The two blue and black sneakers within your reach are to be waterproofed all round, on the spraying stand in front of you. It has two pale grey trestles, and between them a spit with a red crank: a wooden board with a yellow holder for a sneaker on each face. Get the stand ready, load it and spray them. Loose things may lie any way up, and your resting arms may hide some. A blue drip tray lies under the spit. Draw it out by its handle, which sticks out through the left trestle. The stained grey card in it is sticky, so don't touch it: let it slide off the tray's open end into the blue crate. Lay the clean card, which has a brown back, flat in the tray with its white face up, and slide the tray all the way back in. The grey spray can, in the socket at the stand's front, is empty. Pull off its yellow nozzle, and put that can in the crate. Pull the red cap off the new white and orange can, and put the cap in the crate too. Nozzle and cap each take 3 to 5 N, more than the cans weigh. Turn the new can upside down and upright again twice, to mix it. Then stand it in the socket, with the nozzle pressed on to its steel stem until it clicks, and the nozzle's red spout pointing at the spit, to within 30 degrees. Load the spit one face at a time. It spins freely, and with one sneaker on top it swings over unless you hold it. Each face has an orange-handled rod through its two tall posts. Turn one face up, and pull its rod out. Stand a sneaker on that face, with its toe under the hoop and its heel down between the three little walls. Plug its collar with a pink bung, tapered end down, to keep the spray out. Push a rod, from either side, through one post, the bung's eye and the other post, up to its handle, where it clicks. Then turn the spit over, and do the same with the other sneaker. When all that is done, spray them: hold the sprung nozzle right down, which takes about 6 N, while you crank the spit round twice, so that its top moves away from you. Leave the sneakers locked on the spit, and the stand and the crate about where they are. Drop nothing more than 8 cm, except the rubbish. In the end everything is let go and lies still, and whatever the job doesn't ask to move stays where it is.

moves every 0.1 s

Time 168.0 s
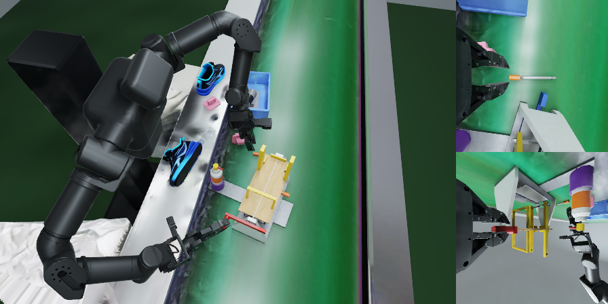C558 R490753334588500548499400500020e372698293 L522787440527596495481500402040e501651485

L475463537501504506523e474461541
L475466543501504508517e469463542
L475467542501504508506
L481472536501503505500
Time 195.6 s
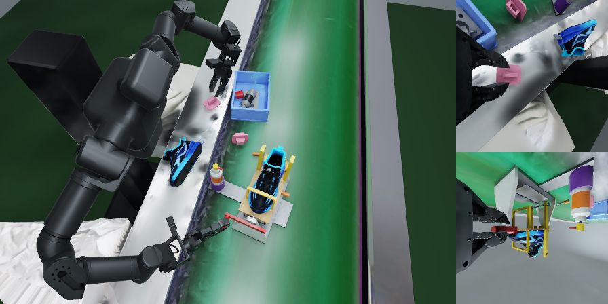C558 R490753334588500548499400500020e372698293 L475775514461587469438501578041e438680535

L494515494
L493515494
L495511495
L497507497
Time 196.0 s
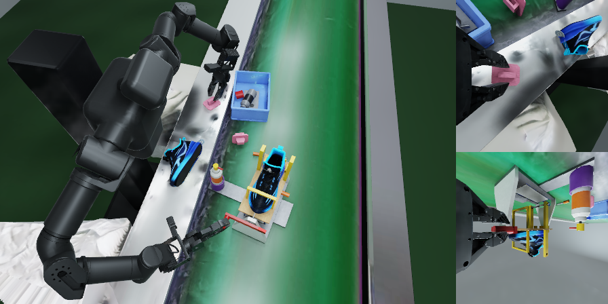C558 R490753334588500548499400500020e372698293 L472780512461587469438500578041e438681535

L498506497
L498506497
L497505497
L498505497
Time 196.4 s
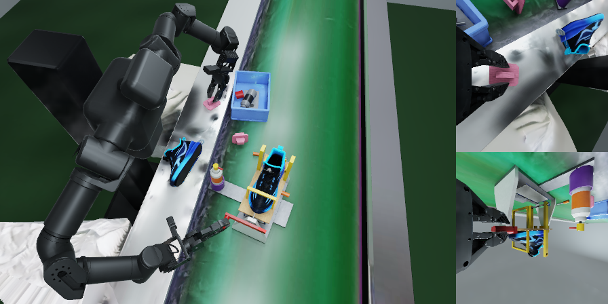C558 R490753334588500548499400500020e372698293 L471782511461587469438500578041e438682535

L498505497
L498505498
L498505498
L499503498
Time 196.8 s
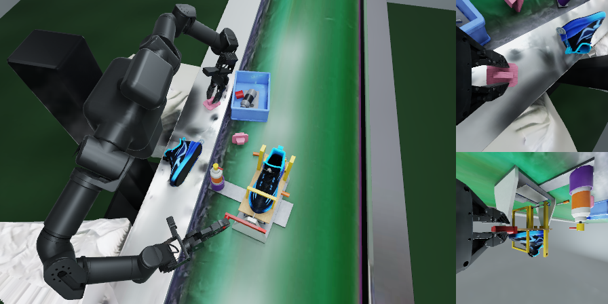C558 R490753334588500548499400500020e372698293 L470784511461587469438500578041e438682535

L500501499500500501460
L500500499500500500460
L501500500500500500470
L500500500500500500485
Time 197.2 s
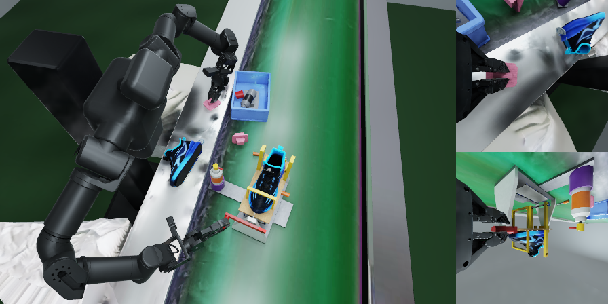C558 R490753334588500548499400500020e372698293 L470784510461587469438501578016e438683535

L500500500500500500485
L500500500500500500485
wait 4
L500488500
L500476500
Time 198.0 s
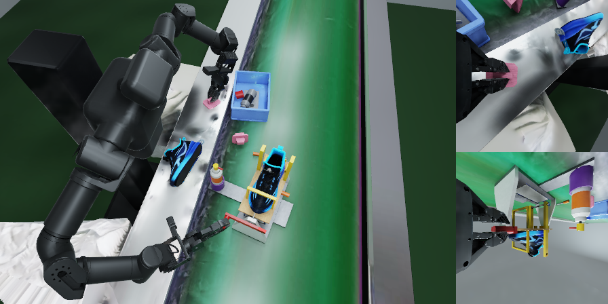C558 R490753334588500548499400500020e372698293 L470781510461586469438500578016e436682535

L507465496
L511459494500498500490
L523460487500496499490
L532464481500495499490
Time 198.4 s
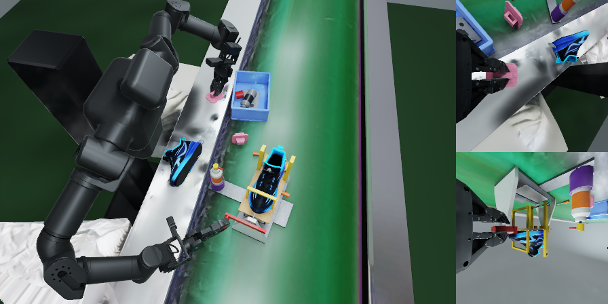C558 R490753334588500548499400500020e372698293 L477766507462586467434500575016e433679536

L538466476500496499490
L539467474500496499490
L536468470500496499490
L535468467500496499490
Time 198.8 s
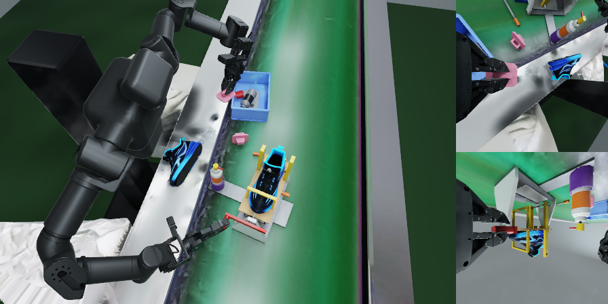C558 R490753334588500548499400500020e372698293 L492753495465586464428500570016e439676536

L533469463500496499490
L531470461500496499490
L525474465499497499490
L520479469499498498490
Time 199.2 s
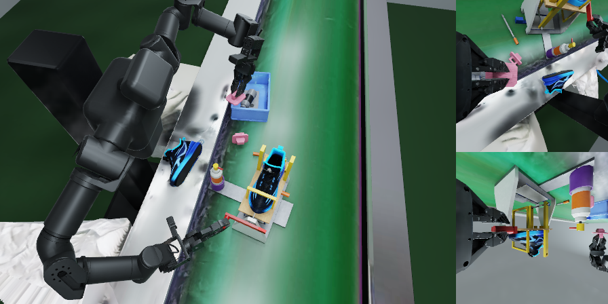C558 R490753334588500548499400500020e372698293 L503742481468586461424501565016e446672535

L518481472500498499490
L511487481
L511488481500499499490
L513485475500497500490
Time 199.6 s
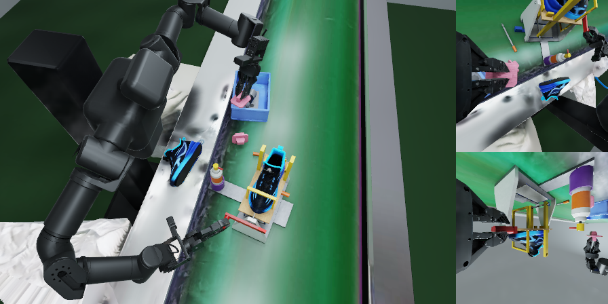C558 R490753334588500548499400500020e372698293 L507738474470587460422501563016e450670535

L516481469
L510488481
L510488481500499499490
L513485475500497500490
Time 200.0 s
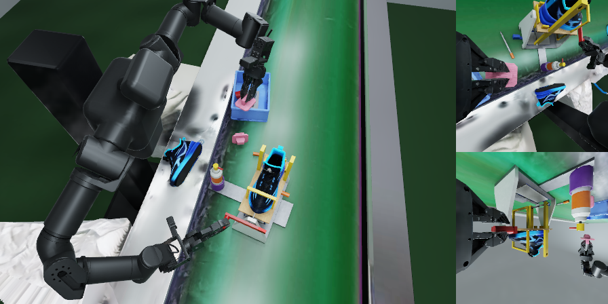C558 R490753334588500548499400500020e372698293 L513732463471587459420501560016e458666532

L515481469500498499490
L509488481
L509488482500499499490
L513486475499498500490
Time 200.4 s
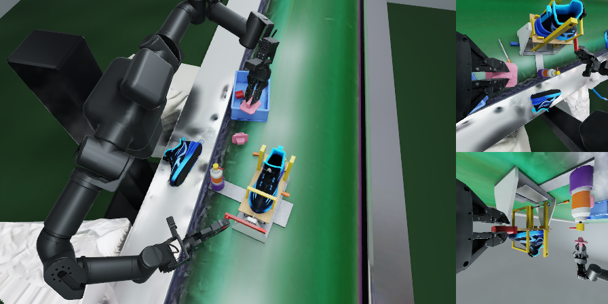C558 R490753334588500548499400500020e372698293 L517726454473586458418502557016e464662530

L516482470500498499490
L511489483
L510488482500499499490
L513485475499497500490
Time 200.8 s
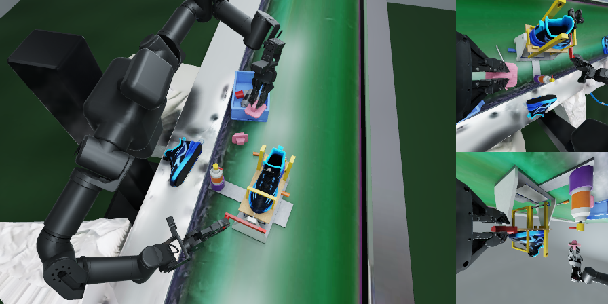C558 R490753334588500548499400500020e372698293 L522721445474586457416503555016e471658526

L516481470
L511488482
L511489482501498499490e513496490
L513486475500496500490e517494486
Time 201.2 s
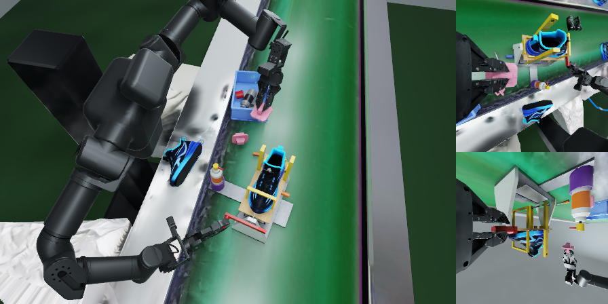C558 R490753334588500548499400500020e372698293 L527716436476587456415503552016e477654521

L514482468
L509490482
L509491481500498499490
L510488474500497500490
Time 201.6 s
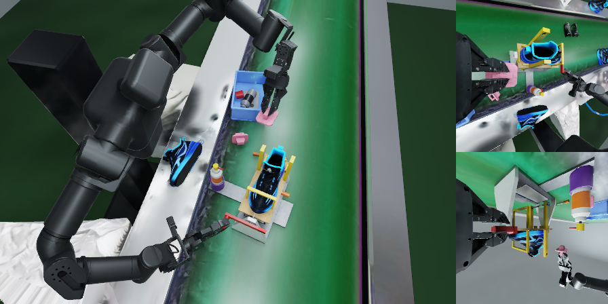C558 R490753334588500548499400500020e372698293 L531711426477586455413503550016e483650515

L511484467500498500490
L508489479
L507490479
L508489472500498500490
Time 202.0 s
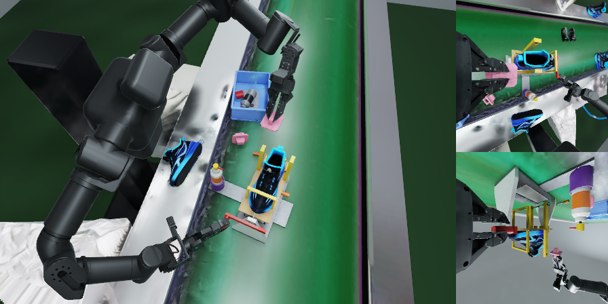C558 R490753334588500548499400500020e372698293 L535707416478586454412503548016e489646507

L508487465500498499490
L505492479
L502493478
L502493470500498500490
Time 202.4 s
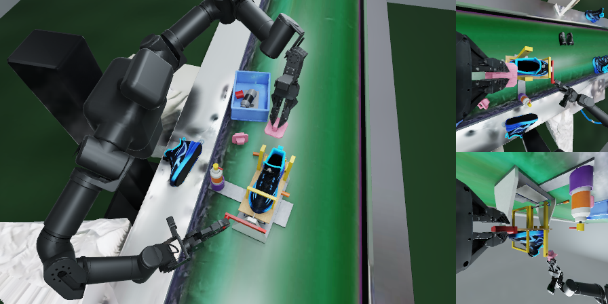C558 R490753334588500548499400500020e372698293 L537703406480587454411504545016e493643500

L501491462
L501494477
L500497480
L500498478500498501490
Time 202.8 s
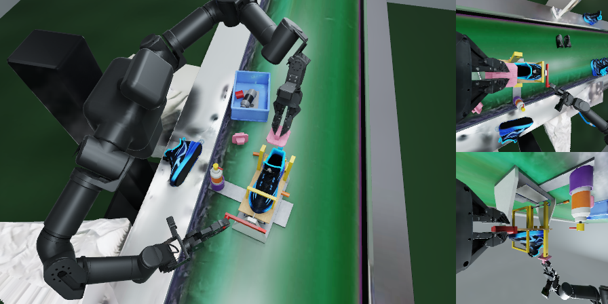C558 R490753334588500548499400500020e372698293 L537701395481587454410504544016e496641492

L498497475
L500497480
L500498484
L499499490
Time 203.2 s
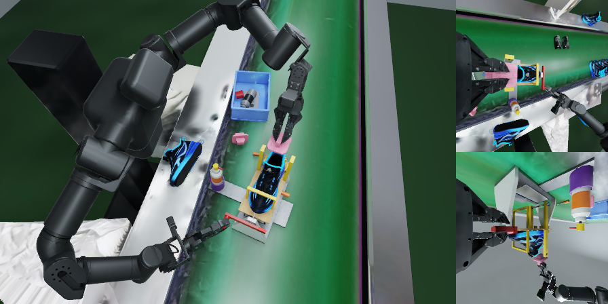C558 R490753334588500548499400500020e372698293 L537700388481587454410504544016e499640485

L499503494
L500506496
L499507497
L499506497
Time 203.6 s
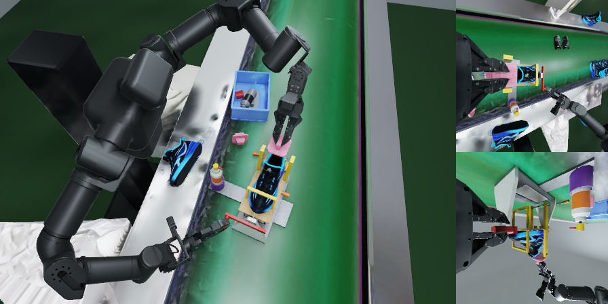C558 R490753334588500548499400500020e372698293 L537702387481586454410504544016e499641484

L499505497
L499505496
L500506497
L499505498
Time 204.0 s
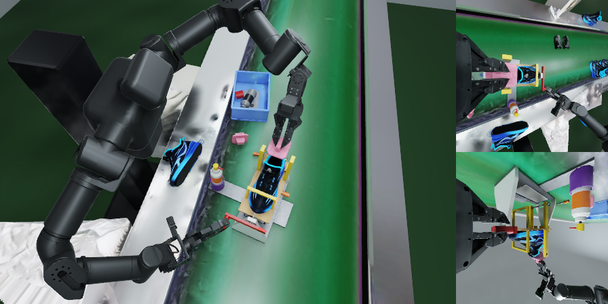C558 R490753334588500548499400500020e372698293 L537704386481586453410504544016e500641484

L499503499
hold
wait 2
L499507497499500501490
L499514495498500502490
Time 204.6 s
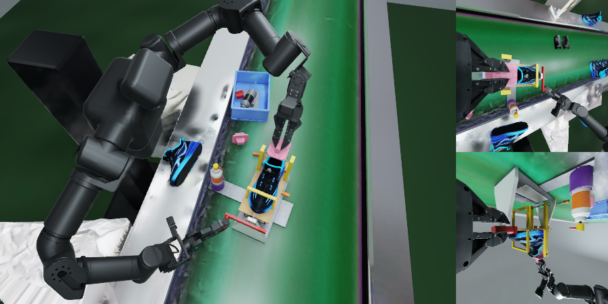C558 R490753334588500548499400500020e372698293 L537706385480586453410504544016e500643483

L499517495498500504490
L500515496498500504490
L500510498
L499509498498500502490
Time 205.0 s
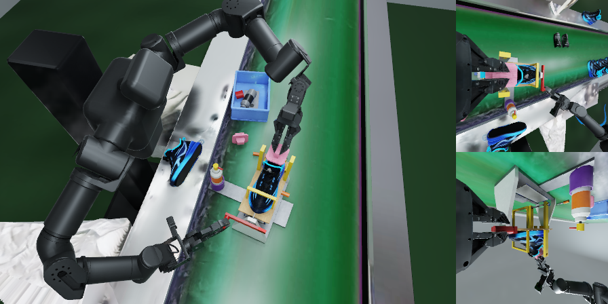C558 R490753334588500548499400500020e372698293 L537712383477584451410501544016e501646483

L499508498497500502490
L500508499
L501504500
L501503500498500501490
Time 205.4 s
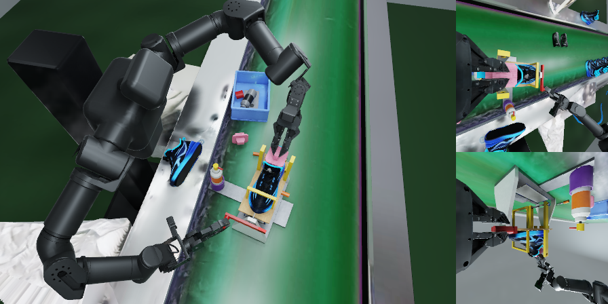C558 R490753334588500548499400500020e372698293 L536714383475582449410501544016e502649483

L500504499
L501505500498499501490
L501504500
L500503501498500501490
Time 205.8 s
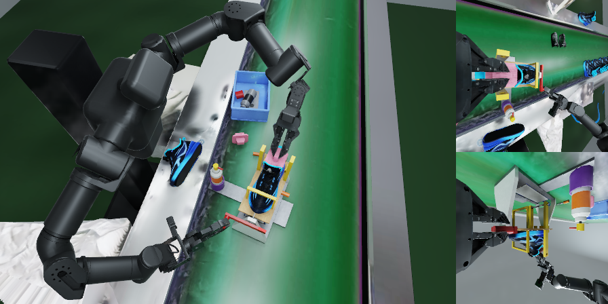C558 R490753334588500548499400500020e372698293 L536716382475581447410501544016e502650484

L500502501
hold
hold
hold
L500501501500499501517
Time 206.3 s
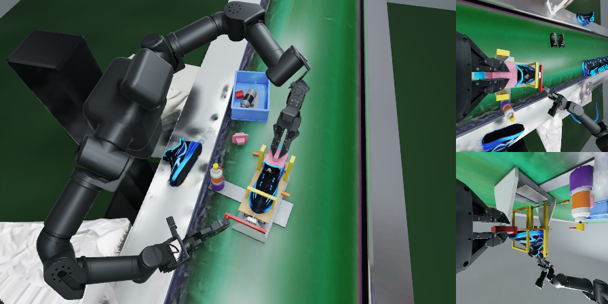C558 R490753334588500548499400500020e372698293 L536716382474580446410501544017e502651484

L500501501500499500517
L500500501500500500514
L500499500500500500506
hold
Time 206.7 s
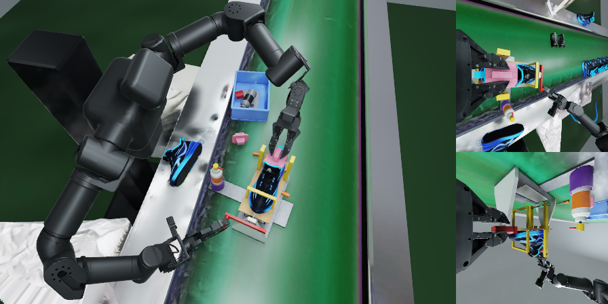C558 R490753334588500548499400500020e372698293 L536717382474580446410501544031e502651484

hold
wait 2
L503489504
L505478509
L508467517500498500500
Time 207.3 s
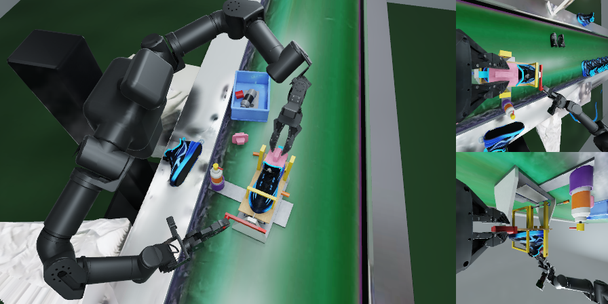C558 R490753334588500548499400500020e372698293 L537712385474581447410500544032e501649486

L509462523501496500500
L505480536502486501508
L500501545503477502508
L495521548505473503506
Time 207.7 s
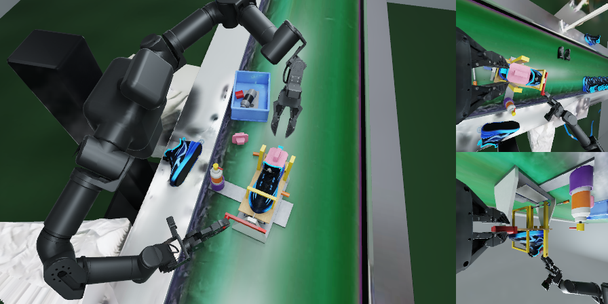C558 R490753334588500548499400500020e372698293 L540707400487582445402497519038e495646498

L492529542506473503500
L487538534506473503500
L487543528505472503500
L484547524505474504500
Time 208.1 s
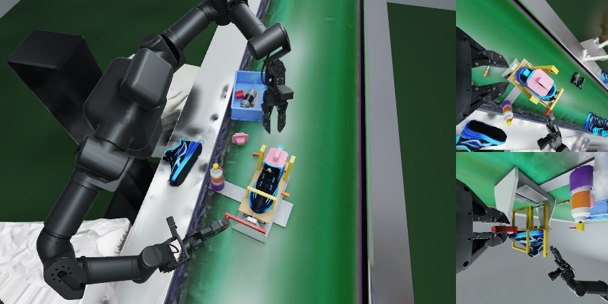C558 R490753334588500548499400500020e372698293 L537723414506586450403494477039e489651509

L485549522505474503500
L485549521505474503500
L485550521504473504500
L485552520504473504500
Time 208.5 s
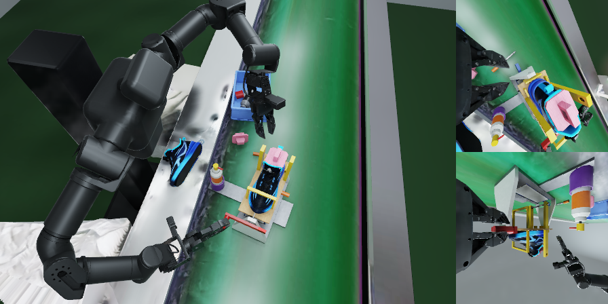C558 R490753334588500548499400500020e372698293 L533743423523590462420494440039e486659513

L484554520505474505500
L484554518504475505500
L485554517504475504500
L484555516504476504500
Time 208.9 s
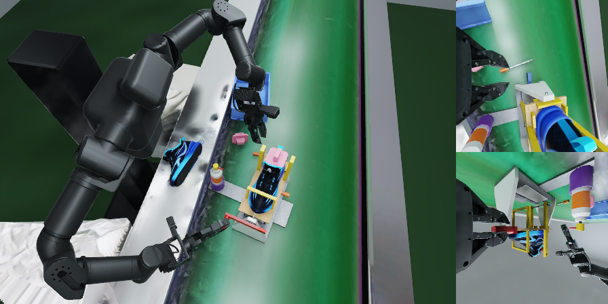C558 R490753334588500548499400500020e372698293 L530763430531592478449496414039e485668514

L483555513504477504500
L484552510504479504500
L486548508503481504500
L491536507502486503500
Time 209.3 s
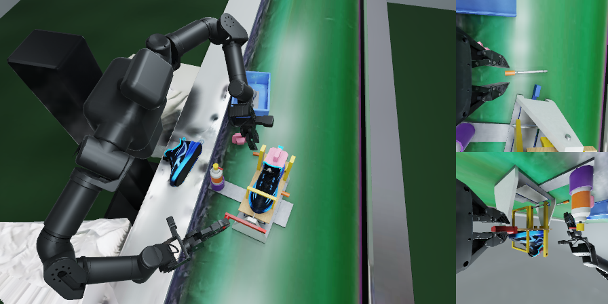C558 R490753334588500548499400500020e372698293 L526782435532594491476499403039e487677511

L492526505502490502500
L497513502501495501500
L497505500
hold
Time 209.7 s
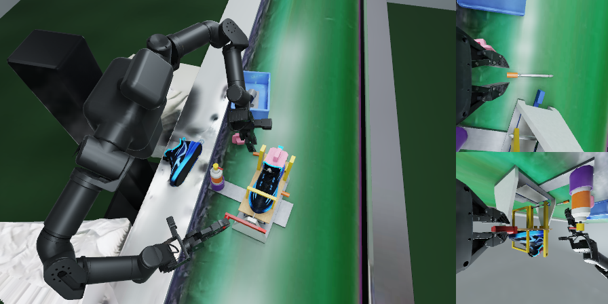C558 R490753334588500548499400500020e372698293 L525787436531595495483500401039e488680509

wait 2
L502510498
L505520498
L504515500
L503513500
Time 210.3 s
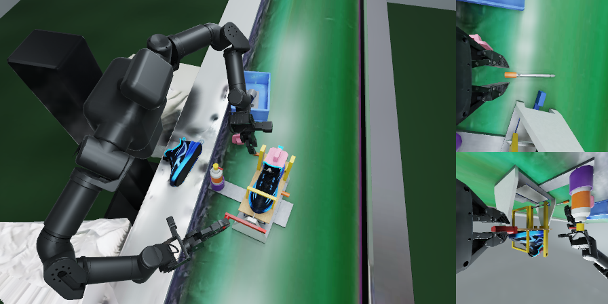C558 R490753334588500548499400500020e372698293 L526793435531595494483500401039e489682506

L505514498
L504515499
L504512500
L502507500
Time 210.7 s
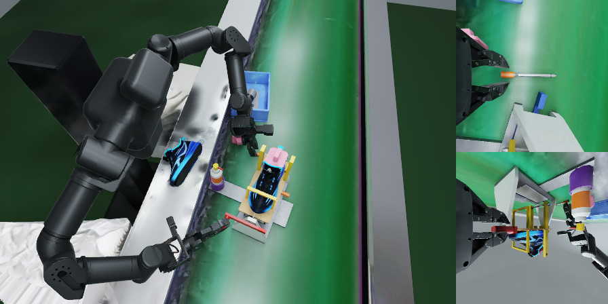C558 R490753334588500548499400500020e372698293 L527797435531595495483500401039e490684504

L502506499
L503506499
L503506499
L502506499
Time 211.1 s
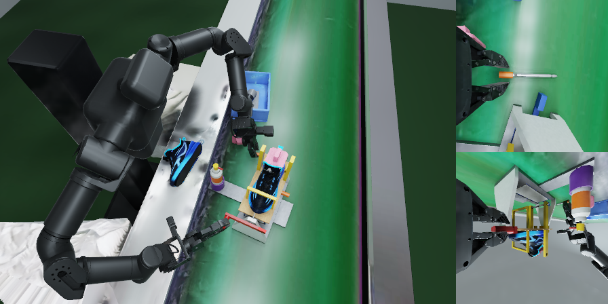C558 R490753334588500548499400500020e372698293 L528799435531595495483500401039e491685503

L502506499
L502506500
L502504500
L501502499500500500461
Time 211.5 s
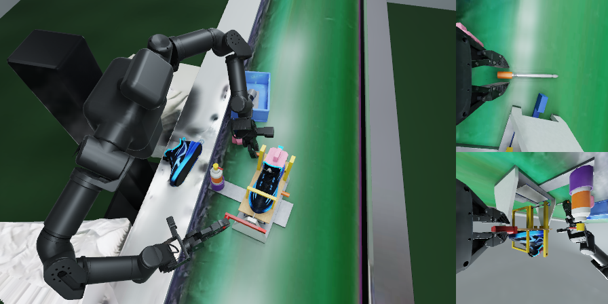C558 R490753334588500548499400500020e372698293 L529801435531595495483500401034e491686502

L501500499500500500461
L500500499500500500471
L500500499500500500483
L500500499500500500483
L500500499500500500483
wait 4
L500488500
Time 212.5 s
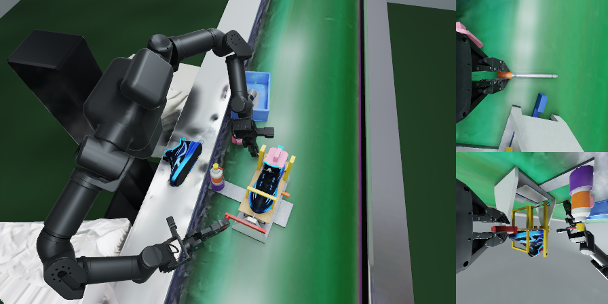C558 R490753334588500548499400500020e372698293 L528801435530595495483500401018e491685502

L500476500
L499461498497500500490
L496454497495500500490
L487450496490501502490
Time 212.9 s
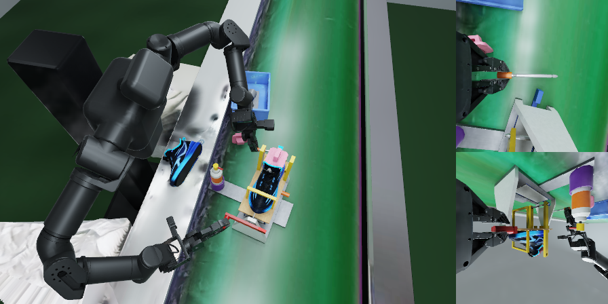C558 R490753334588500548499400500020e372698293 L526787434528595490483495402018e487679509

L479450494485502504490
L475450494482502504490
L473449493481503504490
L471450491480503505490
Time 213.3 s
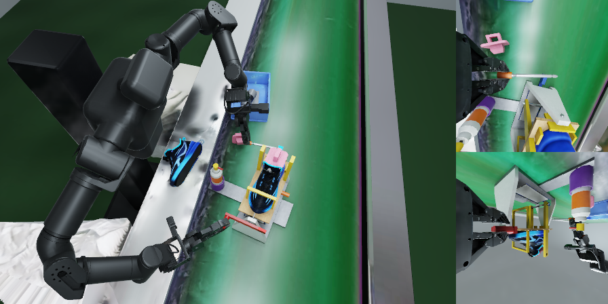C558 R490753334588500548499400500020e372698293 L514767431519592465481469407018e473672524

L473450490479502505490
L472451489477502505490
L471453488475503506490
L470455487474503507490
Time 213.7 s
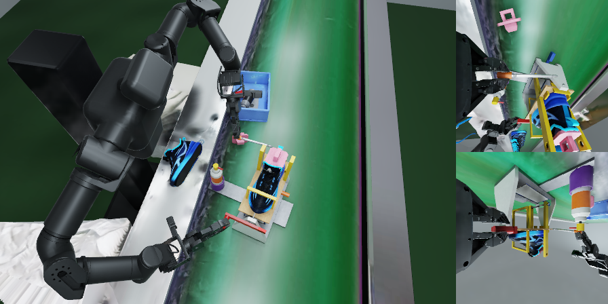C558 R490753334588500548499400500020e372698293 L501748426508575435482437425018e456669533

L471455486473503507490
L469456485472503508490
L469457484472503508490
L468459484471504509490
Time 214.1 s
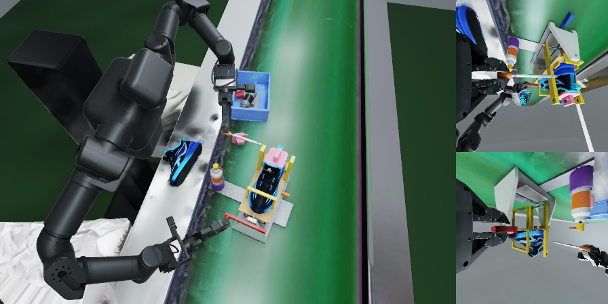C558 R490753334588500548499400500020e372698293 L490731420498547412487412454018e446668536

L467460483470504509490
L477471483472504509490
L486480481474504509490
L502494484485502505490
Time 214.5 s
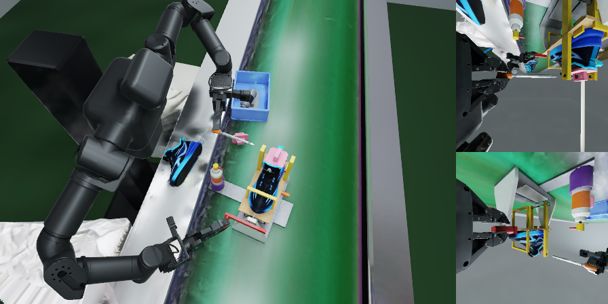C558 R490753334588500548499400500020e372698293 L480716411489503401499400497018e451670534

L514503488495501502490
L512501494
L504500498
hold
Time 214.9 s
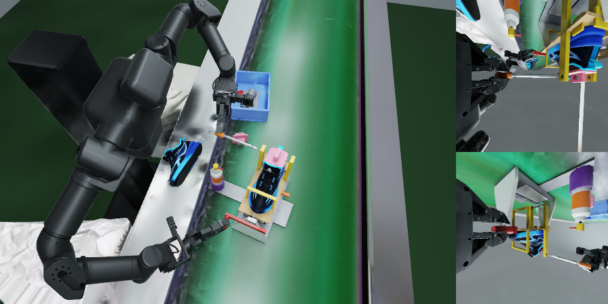C558 R490753334588500548499400500020e372698293 L483717409488500401500400500018e458671532

hold
L508499497499499500490
L515498494499498500490
L521499491
L525499489
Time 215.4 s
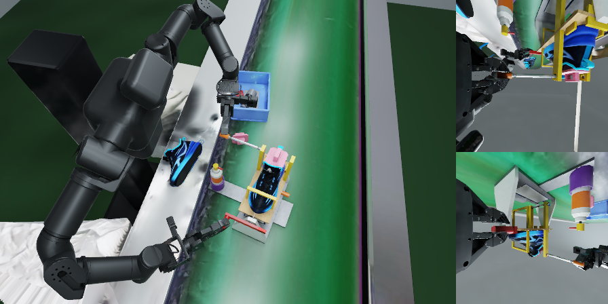C558 R490753334588500548499400500020e372698293 L490716406490499401501400501018e463671530

L530499487
L533499485500499500490
L523499490
L523500490
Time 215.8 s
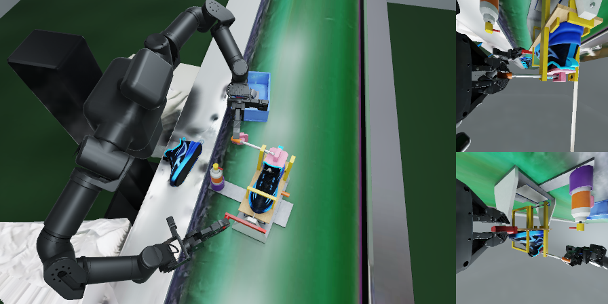C558 R490753334588500548499400500020e372698293 L500716401490499400502400500018e473671524

L529499487
L524499490
L518499492
L519499492
